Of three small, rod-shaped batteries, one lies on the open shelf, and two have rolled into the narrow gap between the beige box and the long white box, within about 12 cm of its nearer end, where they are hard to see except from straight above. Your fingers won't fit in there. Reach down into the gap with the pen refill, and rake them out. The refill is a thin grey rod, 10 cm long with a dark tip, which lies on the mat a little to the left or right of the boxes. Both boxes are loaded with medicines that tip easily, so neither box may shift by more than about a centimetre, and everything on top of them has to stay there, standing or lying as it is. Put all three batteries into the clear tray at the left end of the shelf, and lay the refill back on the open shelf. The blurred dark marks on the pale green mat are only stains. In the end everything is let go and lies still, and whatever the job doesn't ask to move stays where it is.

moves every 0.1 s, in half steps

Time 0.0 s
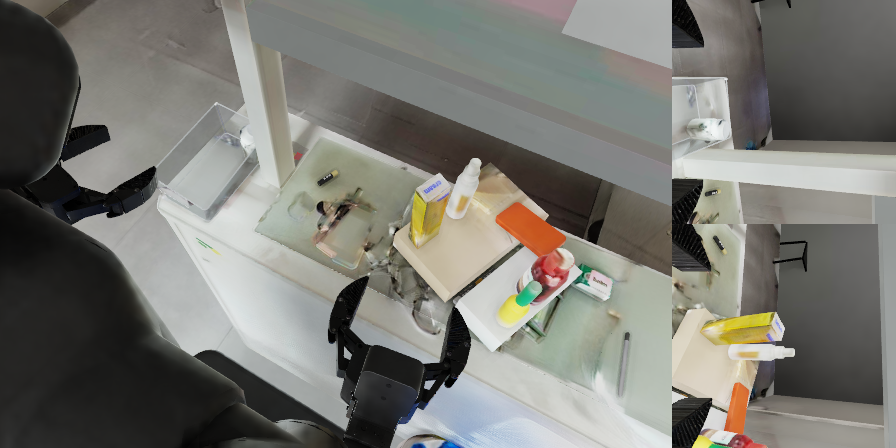C561 R523635309534526590593501464106e467584180 L429633363562523575576502435105e341585254

R522512491497500500500 L506500508486508495500
R542522482494500500500 L510500518471516489500
R555528478492500500500e567500481 L522488526473518491500e448518575
R555526478492500500500e583494477 L530488526473516494500e450528587
R552528478493498499487 L550496517472516498479
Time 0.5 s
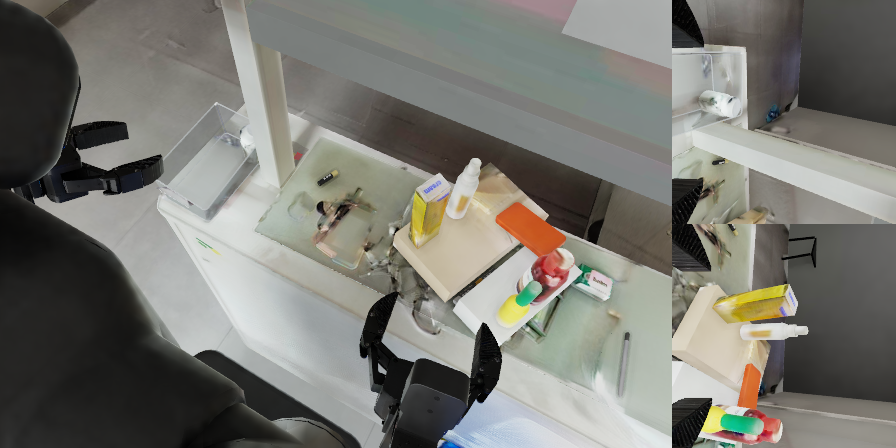C561 R534640304534531589593502464105e477584178 L434635366572537558568478430104e334590267

R553528476492500500487 L560498516473514502479
R557526477492500500473e552496492 L570498508479512505465
R557522477493500499479e555494492 L571498504485510507474
R556524476493500499470 L573506493487510507470e521566608
R556524476492500500479 L572510488492508509480e529560603
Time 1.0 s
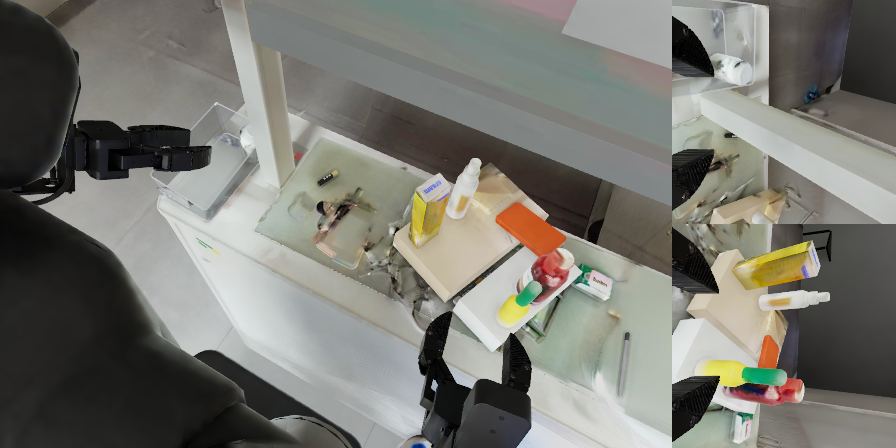C561 R546646299533536587593501464075e487584176 L448637366574551545564469430064e335606290

R557522477492502500471 L569520483490506510475
R559522479492502500480 L570518481493506510483
R559522479493502502474 L569520483496504510481
R560520480493502502482 L572522480496504510488
R560518480493502502485 L572526480497504511489
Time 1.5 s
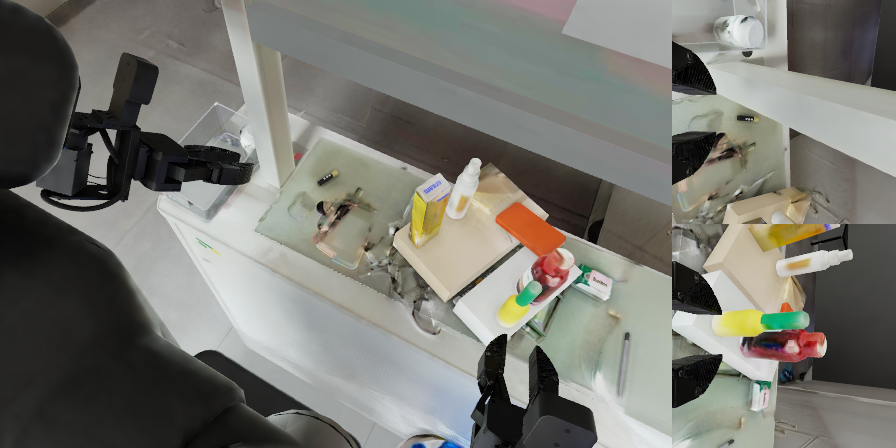C561 R561653293534543584593500462035e495586177 L465645362567563539566473430032e352622307

R560516483493500502492 L569526483500504511494
R562518484492500500495 L569528483500502511500
R563516486492502500500 L566530489502502513500
R563514489493502502500 L568532493503502511500e578524528
R565514490493502502500 L566532500505500513500
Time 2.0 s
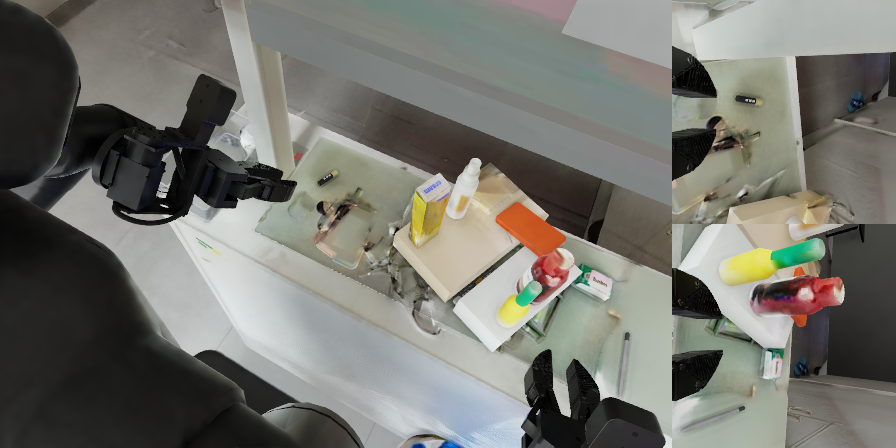C561 R574657290533549580592500462028e503587179 L479653360560569540569481430028e370630313

R565514490493502502500 L565534507506500514500
R563514489492502503500 L564534514507500515500
R565514490492502503500 L553532528507498515500e563498547
R565512490493502502500 L550530537507498515500e556492557
R561510492493504502500 L536524549509498514500
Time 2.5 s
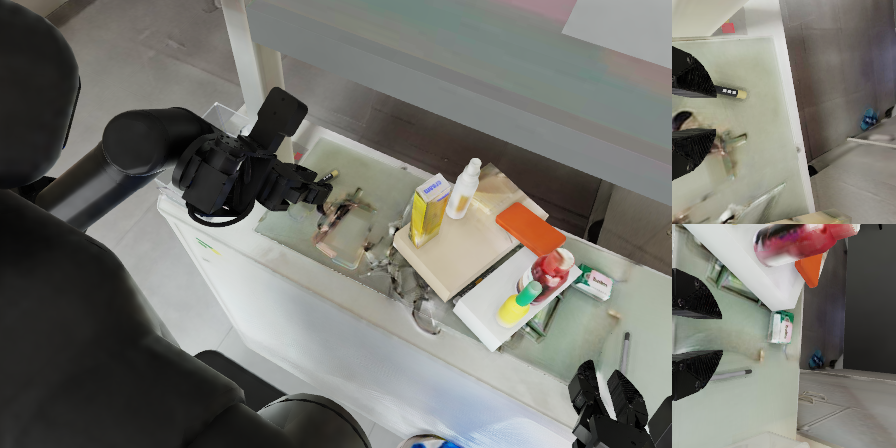C561 R591662287533556576592500460028e514589183 L494662366548575546572497431028e388631323

R551510493493504502500 L526516545507498510500
R541506495 L516512541506498508500
R524504498 L510506521503500506500e511488535
R520504497499500501500 L507502518502500504500e504486537
R518504498497500503500 L503504523503500506500
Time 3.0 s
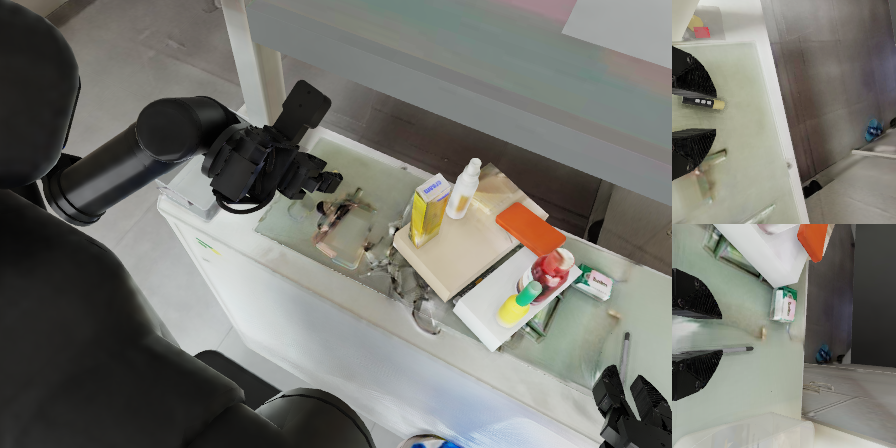C561 R598663286533558574591500459028e519590185 L497665373543576549573503432028e393629330

R520506497 L506504522
R517502500497502500500 L506504517503498503500
R514502500 L505502515e503488525
R514502500 L505500513503500503500e501486531
R514504497499500501500 L502502518
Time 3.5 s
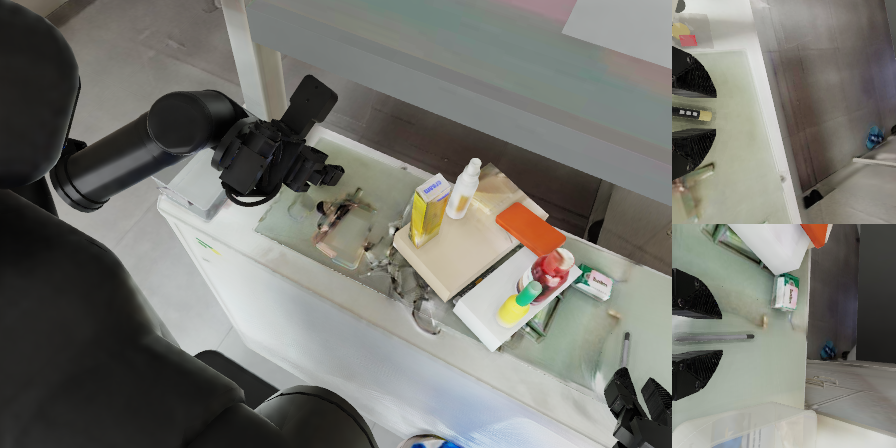C561 R602665285534560572591500458028e522590187 L497666378540576551574507433028e395627335

R513504498 L505502513502500504500
R506502500 L502502510
R501502501 L503498503
hold
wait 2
R499508499
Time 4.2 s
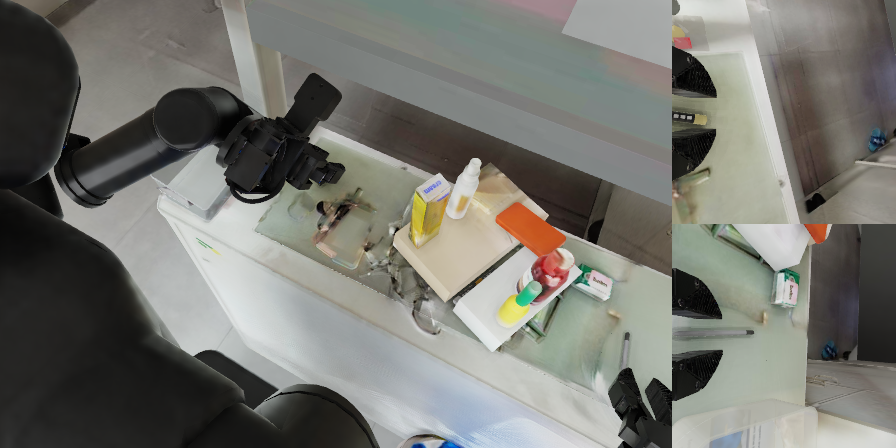C561 R603665285533561572591500458028e523590187 L498666380539576552574508433028e396626336

R497514500
R497512500497498500500
R499512501
R500512500
R497512500
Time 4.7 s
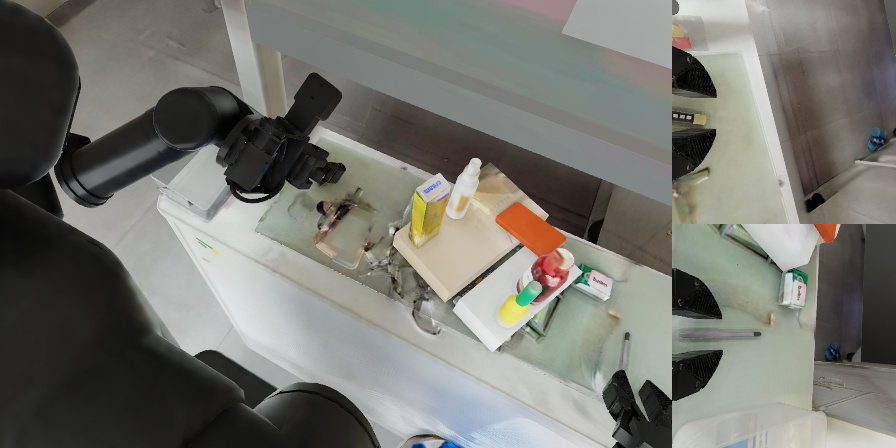C561 R603668285533562572591500459028e524590188 L498666380539576552573508433028e396626336

R499512501
R500514500
R501512499
R500510500
R500510500
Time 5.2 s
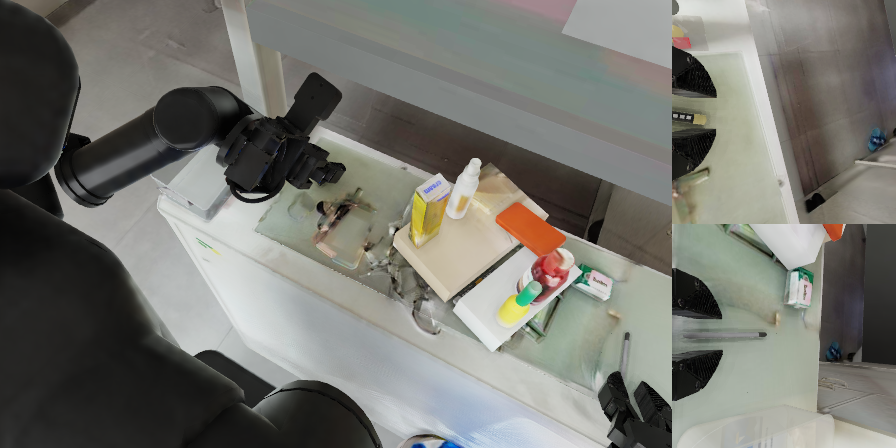C561 R603671285533562572591500459028e524592189 L498666380539576552573508433028e396626336

R500510500
R500508500
R500508500
R500508500
R500510500
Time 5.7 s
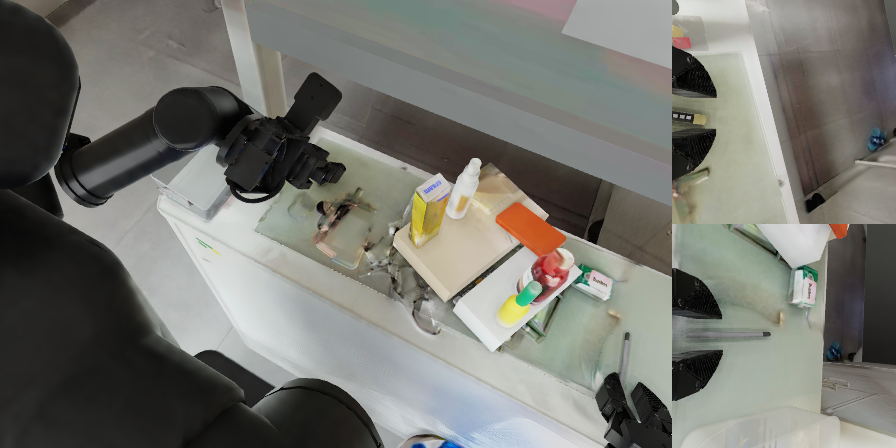C561 R603673285533562572591500459028e524592189 L498666380539576552573508433028e396626336

R500510500
R497512497
R500500500
R500500500500500500500
hold
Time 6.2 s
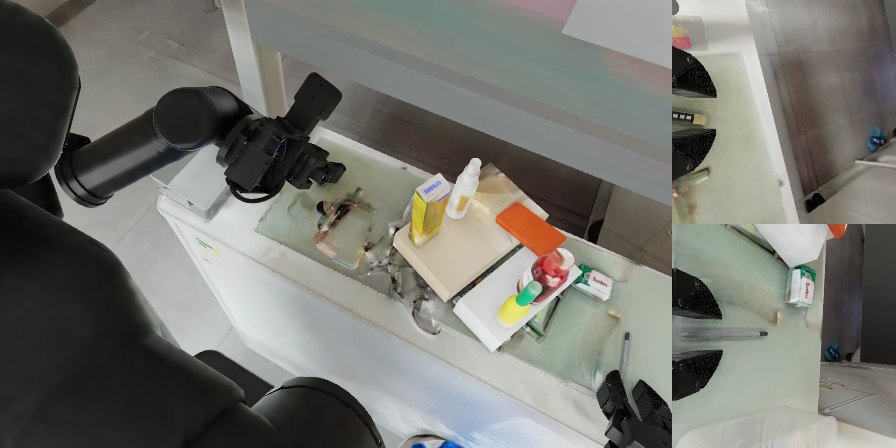C561 R604673286533561572591500459028e525593190 L498666380539576552573508433028e396626336

hold
hold
hold
R499500499500500500472
R499500499500500500472
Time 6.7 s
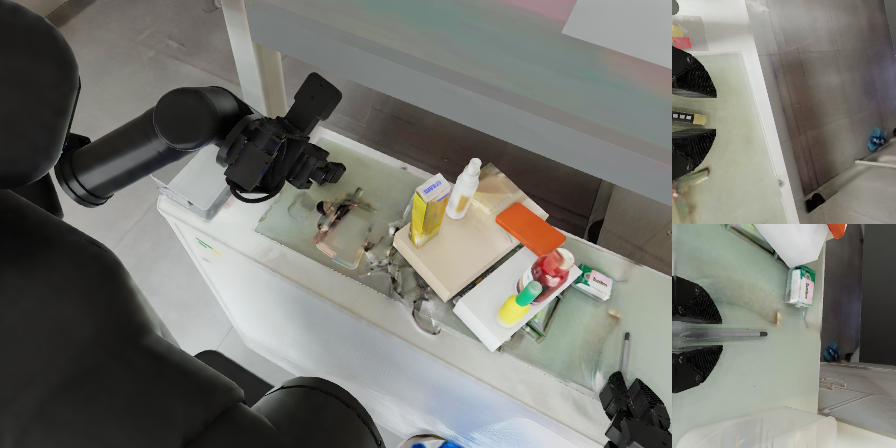C561 R603673286533561572591500459019e525593190 L498666380539576552573508433028e396626336

R500500500500500500481
hold
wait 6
L501506499
L501512499
L500514497
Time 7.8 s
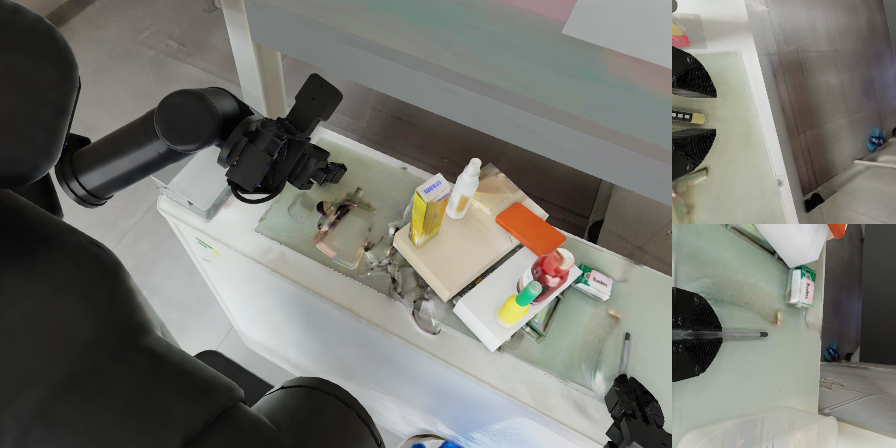C561 R603673286533561572591500459005e524593190 L498667380539576552574508433028e396626336

L498516496500502500500e486494512
L496520496e483494515
L496516499
L500514497
L499516499
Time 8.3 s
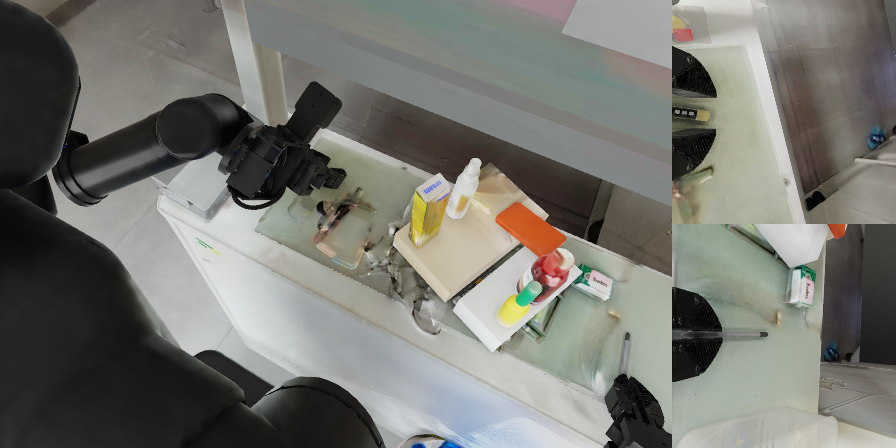C561 R603673286533561572591500459005e524593190 L498670379540576552573508432028e394625338

L497516500
L496516499e492494512
L497516497e490494513
L497514500
L499512499
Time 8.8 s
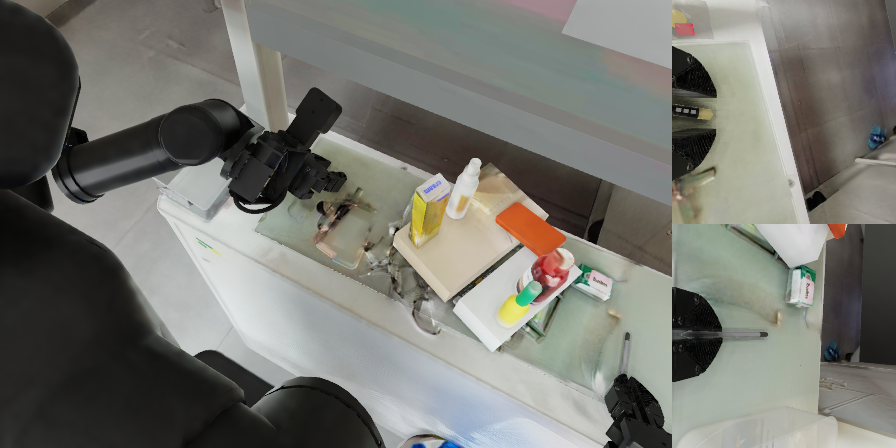C561 R603673286533561572591500459005e524593190 L498672379540576552573508432028e393625339

L500500500
L500500500
hold
hold
hold
hold
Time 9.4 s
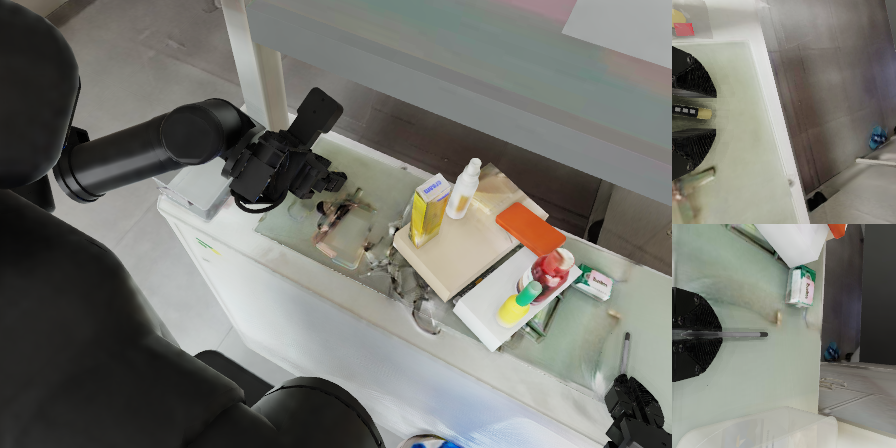C561 R603673286533561572591500459005e524593190 L499672379540576552573508432028e393625340

L500500500500500497473
L500500500500500497473
L497502500500500500482
L499502499500500500491
L499502499500500500491
L499502499500500500491
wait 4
R499472501504498496496 L500484492
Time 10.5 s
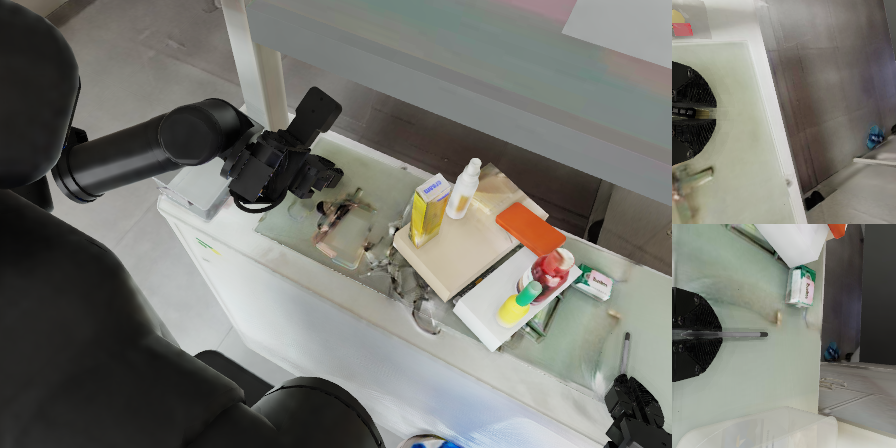C561 R603673286533561572591500459005e524593190 L499672379541575552573507432010e393625340

R496444502507496490496 L498466484501502501491
R476450491511492477496 L501458479504504498491
R451470478511490469496 L501462476503504497491
R436488466504490473496 L492474465503506500491
R434484468499488475496 L488480463506508500491
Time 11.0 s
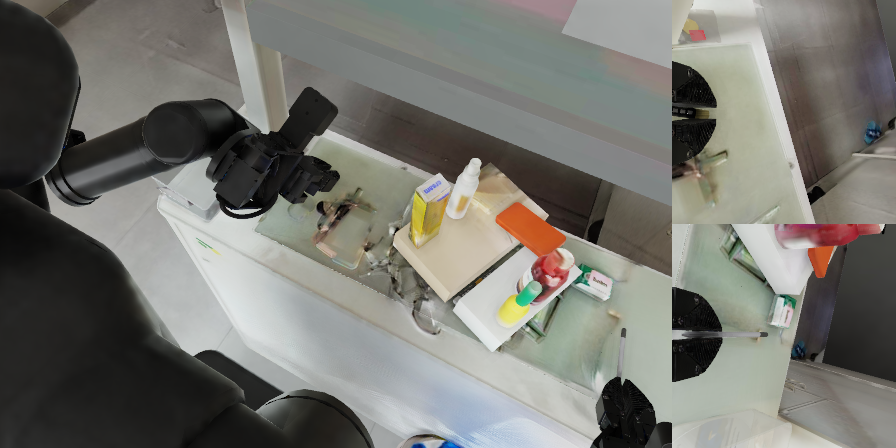C561 R596663283538549579592483465005e513591183 L497665373541575552571510430010e392625338

R437476470495484473496 L482486461504508498491
R440474470492482473496 L476488461504508501491
R443472473488482472496 L472486465504508501491
R443474473485482472496 L474484467504510501491
R443474479484480471496 L468484472504508501491
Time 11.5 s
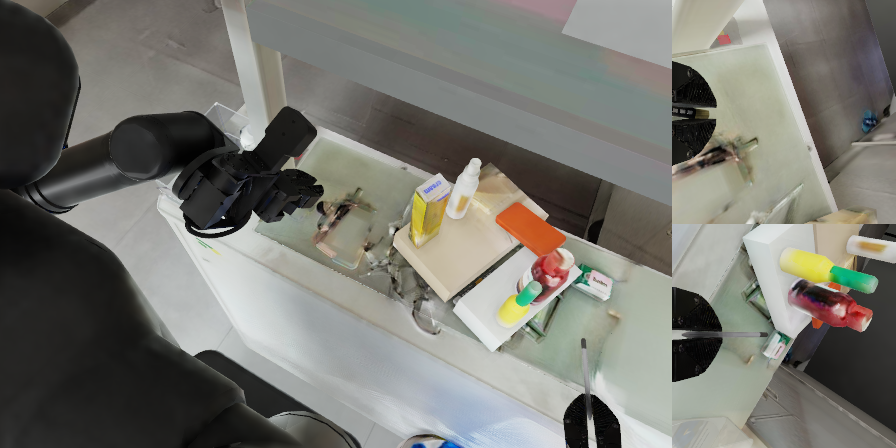C561 R579656276536546581588455486005e501582177 L490662363544573552565514425010e383626336

R446476481484482471496 L465484475504508501491
R449478487482482472496 L461484482504508501491
R449480490481482471496 L459482488504508501491e463498487
R452480495481484471496 L457480495503508503491e466498487
R452482498481486474496 L458480498503506503491
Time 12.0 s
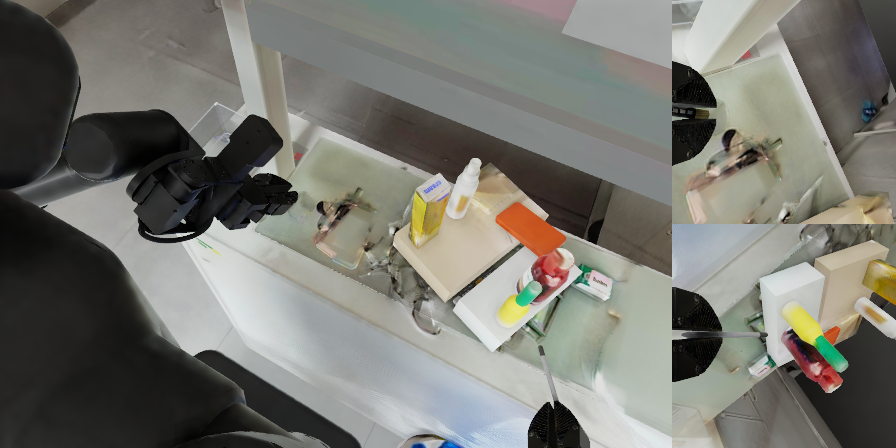C561 R566651274537550578573432509005e494572173 L479659359546573550558518421010e374624335

R453484505480486472496 L458478507506504503491
R456486508480484472496 L458480507506506503491
R457486517478484474496 L458480512506506503491
R458488521478486474496 L459480516506504503491
R460486531480486475496 L462478519507504504491e470484505
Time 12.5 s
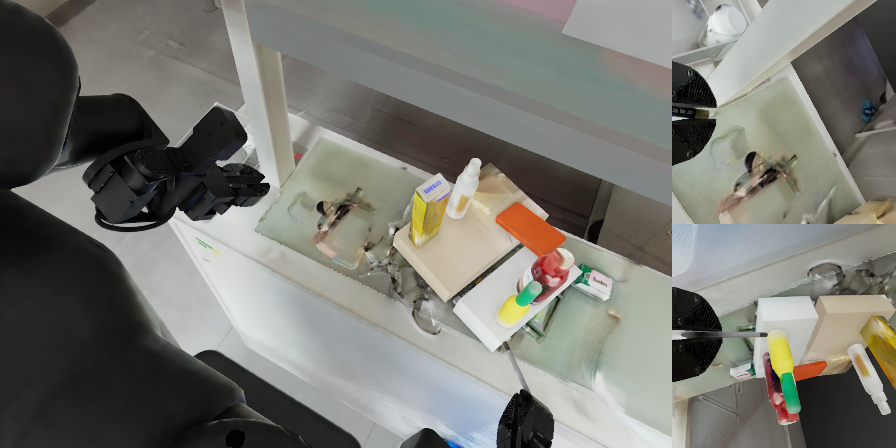C561 R557648277540556573550420534005e489566172 L468655361546573551554523419010e364619337

R463488533480486475496 L461478521506504506491e470482508
R467488538480486475496 L462480522504504504491
R468488542478486476496 L461480529507504504491
R473486549478486476496 L465482530506504506491
R476484554478486476496 L470484535506502506491
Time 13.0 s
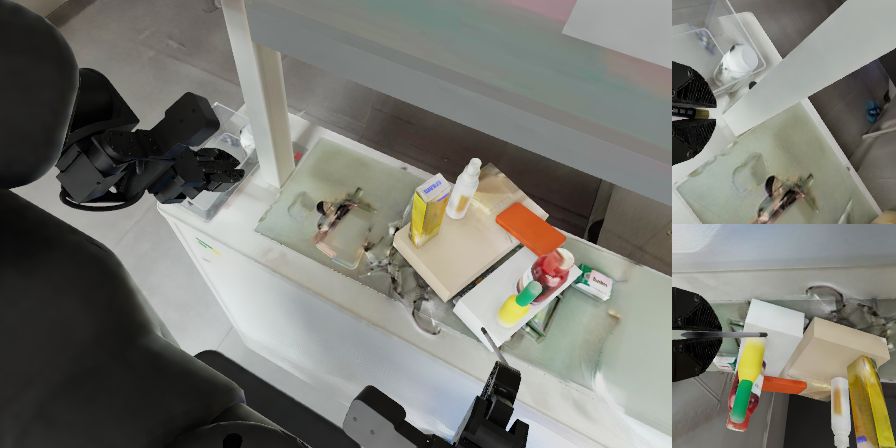C561 R551646285546561564525422557005e491570173 L458652367544573552549529418010e356613341

R479484557478484476496e526566514 L474484542506502506491
R482482560478484476496e529576519 L474484542507502507491
R486482561478486476496 L474486547507502507491
R487480565480484478496 L477490547506502506491e481462526
R490482565480484478496 L481492551507500507491e485464527
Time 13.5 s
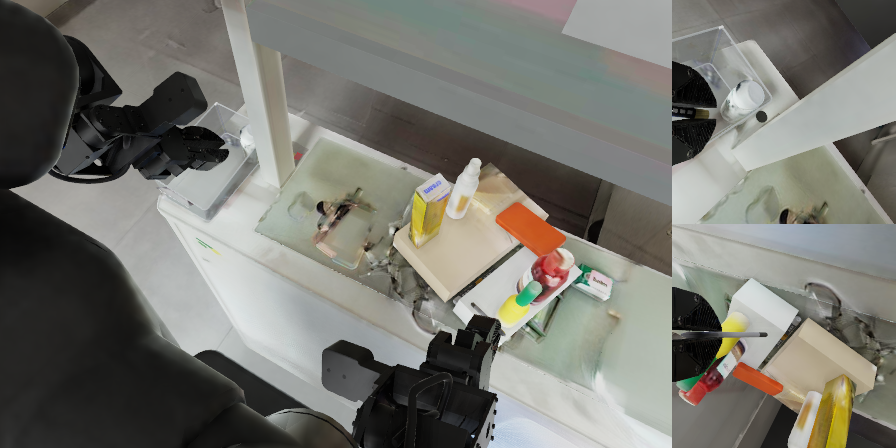C561 R548643298553564555500435576005e501588179 L451650376540574554545535418010e351606346

R494482564478484476496 L484496551507500507491
R496486562478482476496 L487504546504502507491
R500484564477482475496 L485508544504500507491
R506484558477482475496 L488512541504500507491
R510482559478482474496 L491518538503502508491e503482520
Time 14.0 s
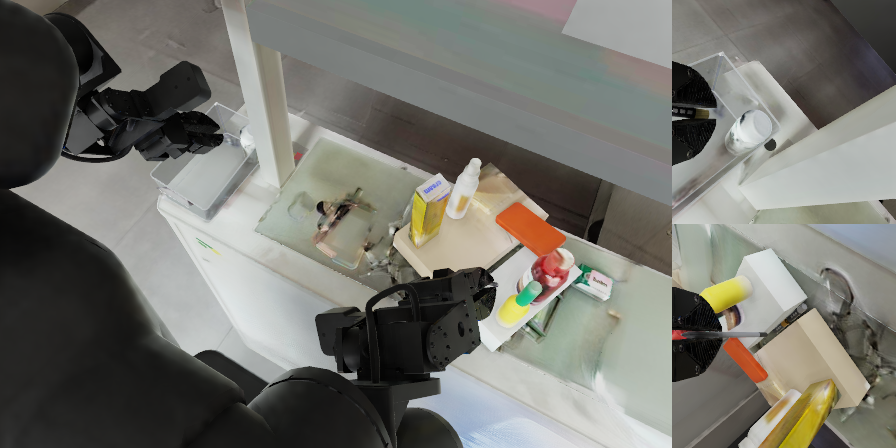C561 R548640311559565548477456587005e517605195 L447654386536575555541541418010e350602349

R514486555477482472496 L495530526502502510491e509490517
R515486553477482472496 L500536511503502508491
R519486543478484476496 L506540500500502506491
R519490535483486481496 L506534497499502504491
R518492528485488483496 L506526500499500504491
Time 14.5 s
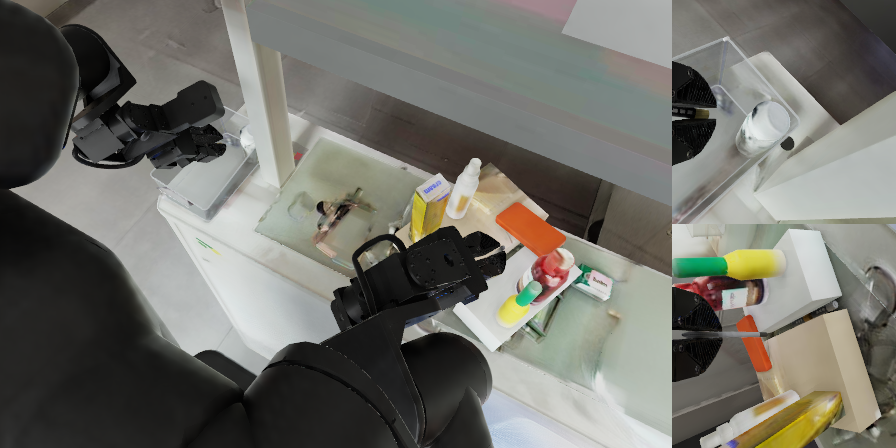C561 R552637321565561545459479589005e530610209 L446663388531577555537544418010e352602350

R507498515491494492496 L504510501
R509498511494496492496 L506506506501500501491e506492511
R512502508491494492496 L506508506e506490514
R514500508491494492496 L504510504501502501491
R514500508491494492496 L504510504
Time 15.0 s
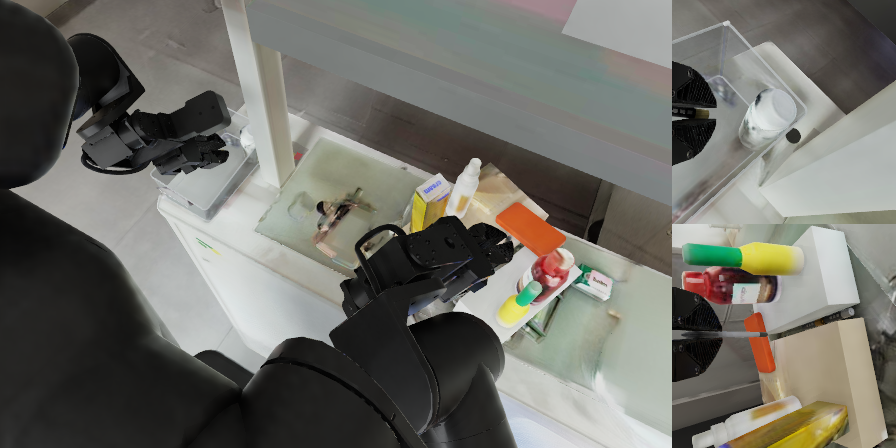C561 R555637324568559543453490588005e534610214 L447667388530578555536544418010e354602352

R512502508491494492496 L504508504501500501491
R514502508491496492496e505504515 L506510503
R509502505494498494496e500508511 L507504501501500501491
R503500503 L506498503500500500514
L507496504500500500511e503492508
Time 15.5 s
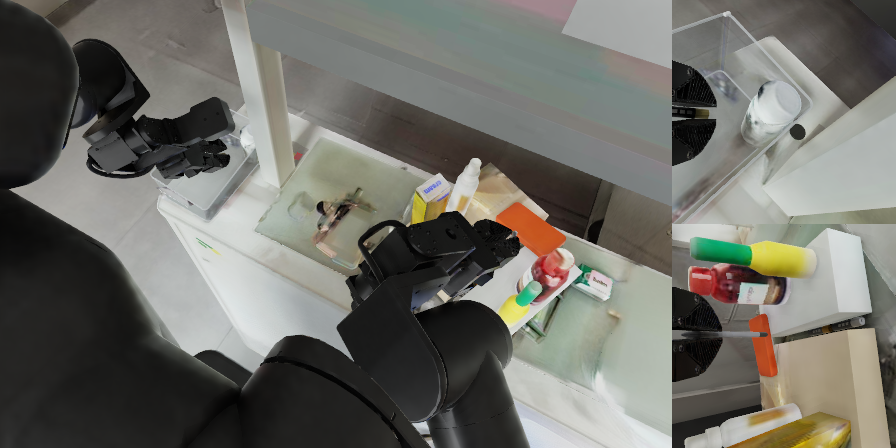C561 R557637325570558542451496587005e536610217 L447669388528579555535545418014e355603352

L506494506501500499509
L503494506
L504494504
L504498501
L503498500
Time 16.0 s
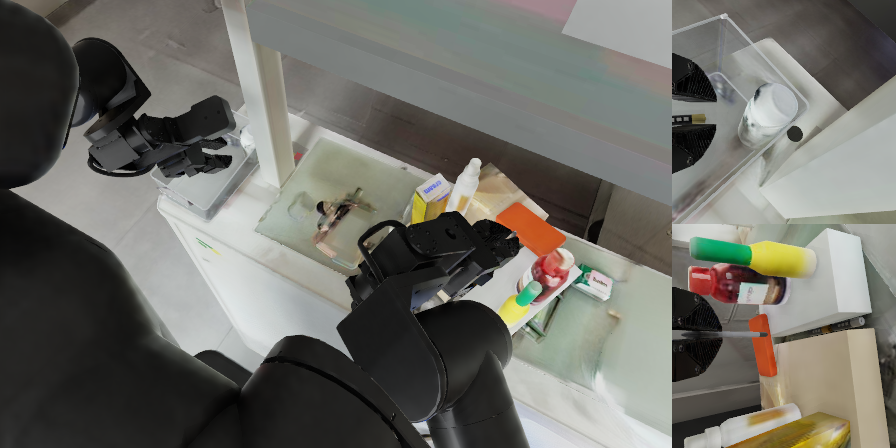C561 R557637325570558542450496587005e536610217 L447669388529578555535545418020e355602352

hold
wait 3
R507520507497496500496
R513540512496492499496
R514544508497494497496
R510540504
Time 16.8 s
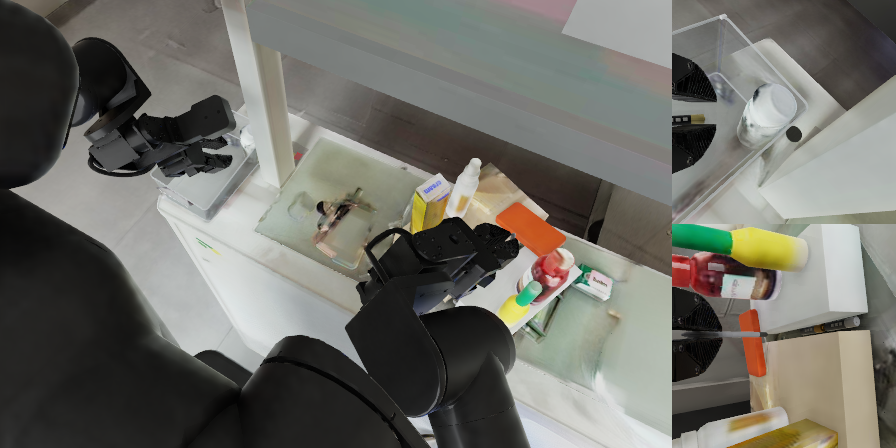C561 R560643327569557544447498585005e535610216 L447669388529578555535545418020e355602353

R507538504497498500496
R507536504
R509534505
R507536504
R507536504499498501496
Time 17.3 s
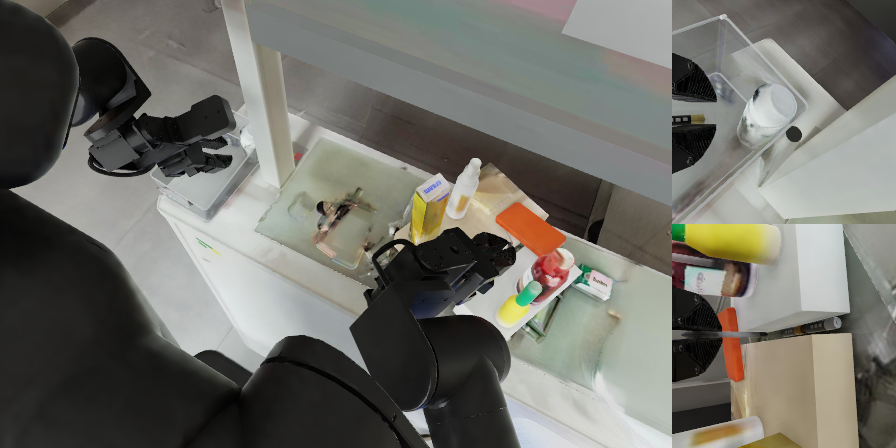C561 R562652329568558545446499584005e534611216 L447669388529578555535545418020e355602353

R507534504
R493520493
R476508482499500501496
R467502477
R467500477500498503496
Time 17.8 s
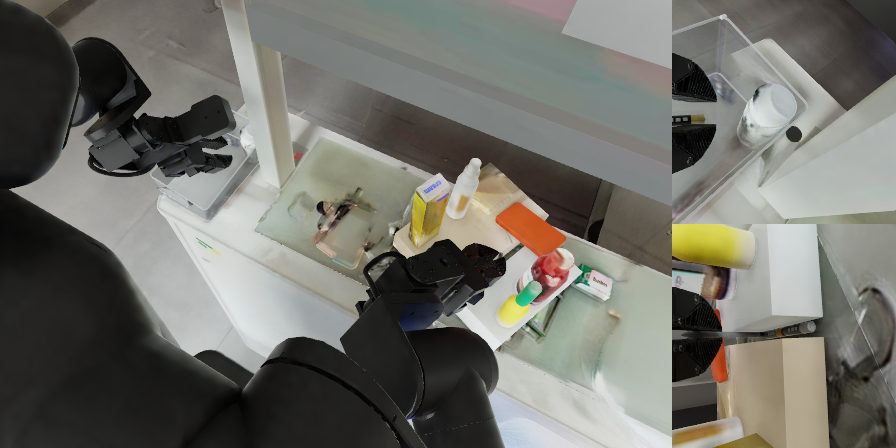C561 R558656326568559544446499584005e532611214 L447669388529578555535545418020e355602353

R467500477
R470500477499498501496
R471500478
R473500479
R474500481499498501496
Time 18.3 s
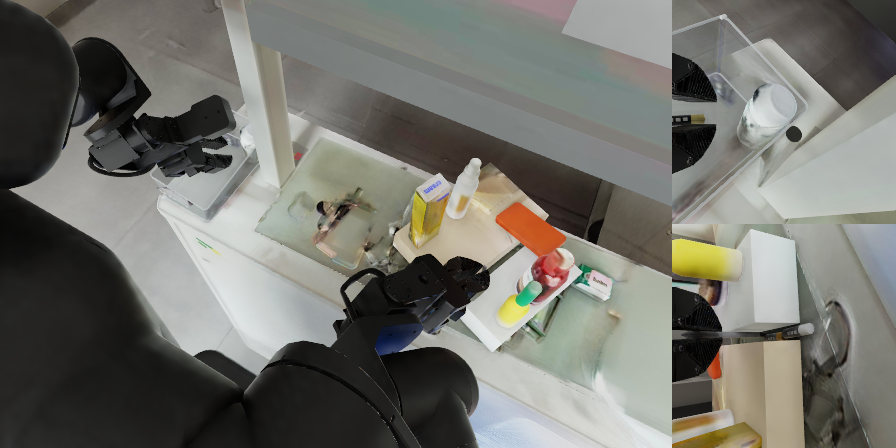C561 R551656321567560545445499583005e530610209 L447669388529578555535545418020e355602353

R474500481
R477498484e487498485
R477500484e486500486
R478502485497500503496
R481500488
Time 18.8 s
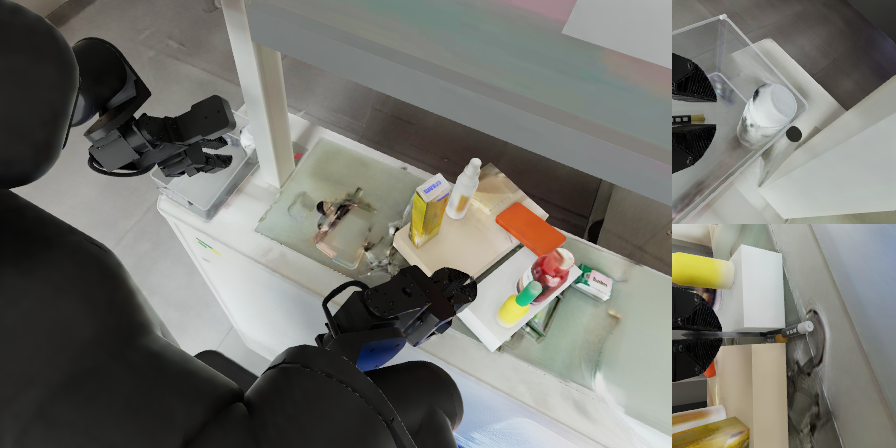C561 R546655317566561544445500583005e528609206 L447669388529578555535545418020e355602353

R481500491
R483500489
R483500489
R483500489
R483500489
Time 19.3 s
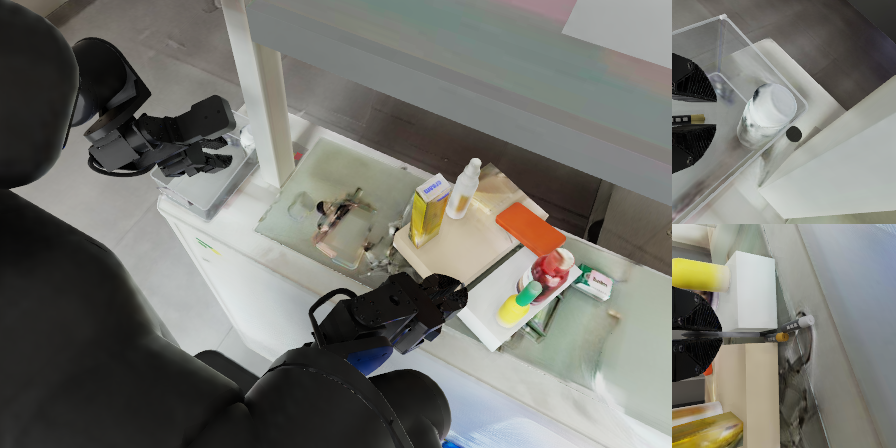C561 R543655314566561544444500583005e527609205 L447669388529578555535545418020e355602353

R483500489
R483500489500498503496
R483500489
R490480493
R496462499
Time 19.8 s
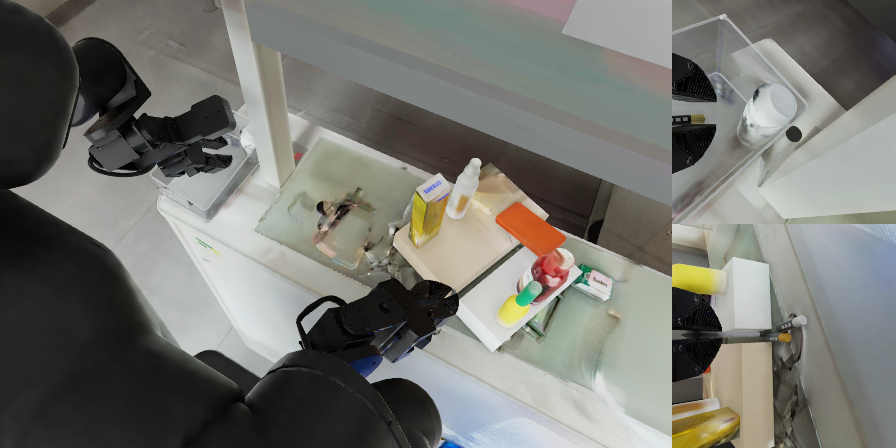C561 R539654312565562544444500583005e526607203 L447669388529578555535545418020e355602353

R501452501
R503448503503500497496
R501468501
R500488503
R501496501
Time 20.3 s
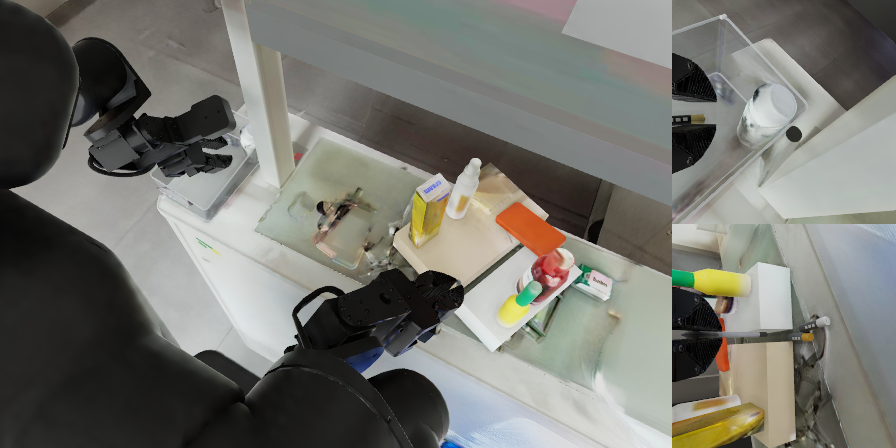C561 R539647312565561544444500583005e528606203 L447669388529578555535545418020e355602353

hold
hold
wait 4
R480496481500502503496 L497480500
R462492461500506508496 L494460500
R482504458500516520496 L496446507
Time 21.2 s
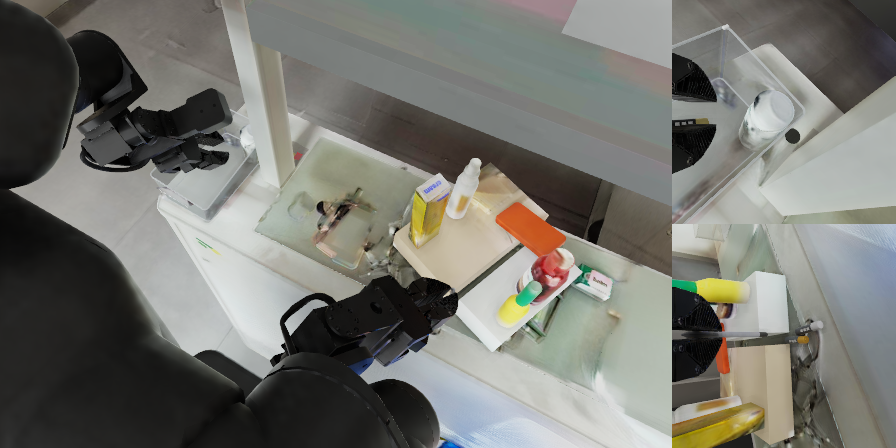C561 R536645307564564542447497585005e527605201 L447664388529579555535545418020e355600354

R516512466501524528496 L496444507
R542510471502530527496 L493448510499498499500
R549506472505530524496e488492483 L488450513e489460520
R549508469503530525496e487490482 L479456519496496499500e481452520
R549508466503532525496 L472460520492494500500
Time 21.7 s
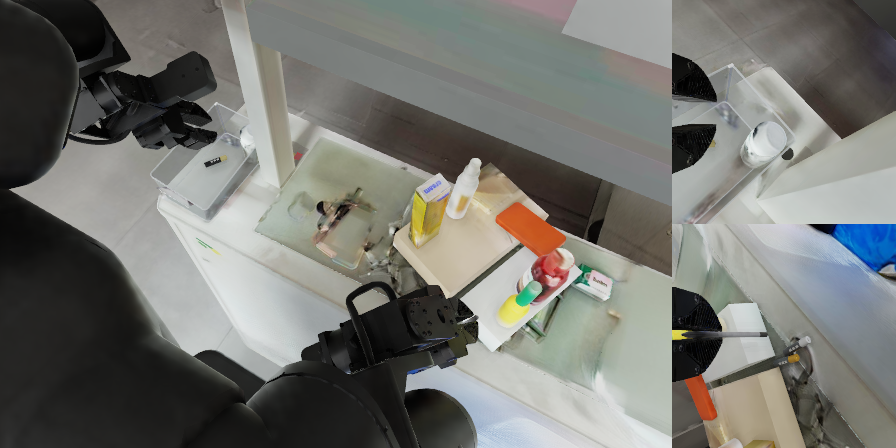C561 R544648300554579529472484595005e525602197 L443653389528581552537541416020e352593357

R549504466505532524496 L468470528490490502500
R546506464503530525496 L463476536490486502500
R546504464503530525496 L460484536487486502500
R549502464505530524496 L458484538487486502500
R546502464508530524496 L458488538487484502500e486462506
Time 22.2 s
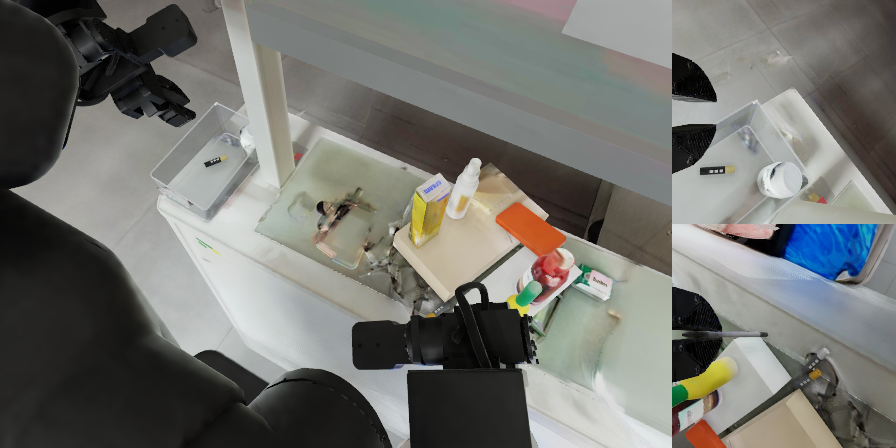C561 R553650292539590521501477597005e523599193 L434648396521587544545531417020e348585359

R547504462508530524496 L460490536487484502500e489464509
R549506464508530527496 L458494535486484503500
R550506468511530527496e491490489 L458496535484486502500
R552506475512528525496e494492492 L457498534484484502500
R552510475512526525496 L456496535487484502500
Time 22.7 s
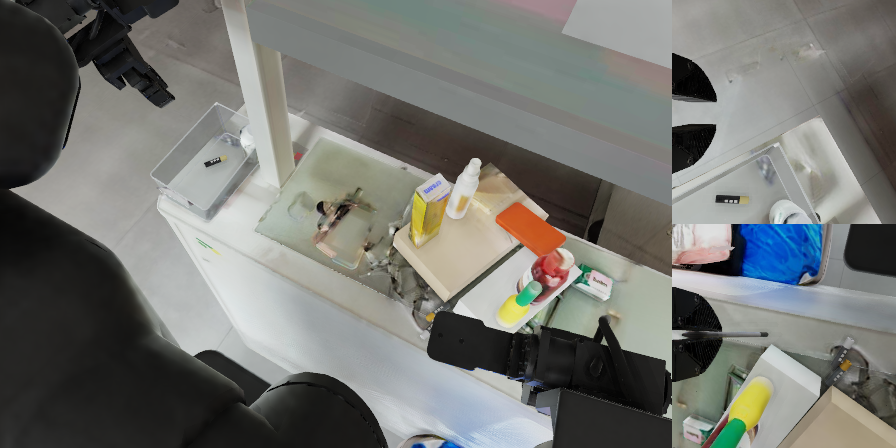C561 R563652285520596522530473591005e521597190 L423647404515593534556521420020e346579360

R552512483516526527496 L455498532486484500500
R552512486516526527496 L454496528486484500500e492474503
R552514489518524525496 L454496528487484499500e490472502
R551514493520524525496 L453498527487484502500
R549516495520524528496 L450500524487484502500
